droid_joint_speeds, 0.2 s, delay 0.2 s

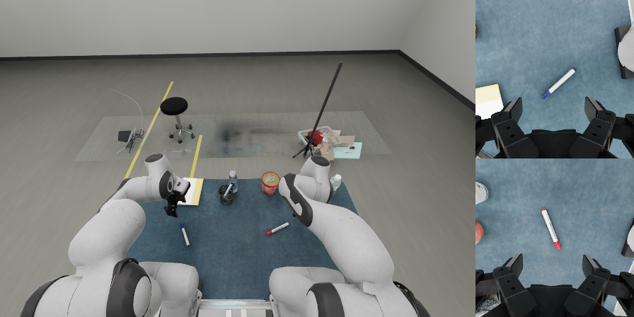R joints 0 -33 -7 -156 3 120 32, 336 -267 260, -6 12 -99, -99 -11 4, 76. L joints -1 -31 9 -155 -1 117 64, 322 279 249, -13 -11 -99, -97 22 11, 77. Camera -125 -25 1141, 65 3 -76, 3 -100 -1

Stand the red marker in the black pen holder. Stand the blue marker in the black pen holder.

[0.13, 0.47, -0.31, 0.08, 0.34, 0.13, -0.65, 0.26, -0.09, 0.51, 0.28, 0.15, -0.18, 0.03, 0.79, 0.27]
